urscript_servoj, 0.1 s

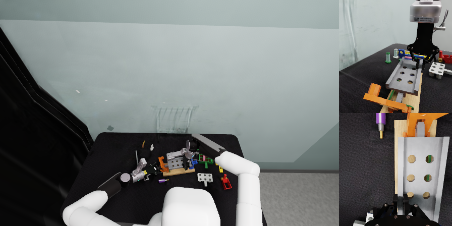R joints 95 14 -116 -64 38 27 60, 487 -38 103, -4 16 -99, 97 23 -1, 9. L joints -39 58 78 -83 -58 -21 -22, 472 131 83, 53 -80 -27, -83 -55 0, 0. Camera -79 65 1197, 70 2 -71, 5 -100 3
servoj([1.6531, 0.2427, -2.0214, -1.1148, 0.6601, 0.4641, 1.0421]) # right
rq_move(221) # right
servoj([-0.6829, 1.0166, 1.3667, -1.4559, -1.0197, -0.3627, -0.3818]) # left
rq_move(255) # left

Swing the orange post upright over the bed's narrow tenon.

servoj([1.6524, 0.2425, -2.0198, -1.1148, 0.6559, 0.4641, 1.0432]) # right
rq_move(255) # right
servoj([-0.6902, 1.0198, 1.3640, -1.4700, -1.0169, -0.3520, -0.3724]) # left
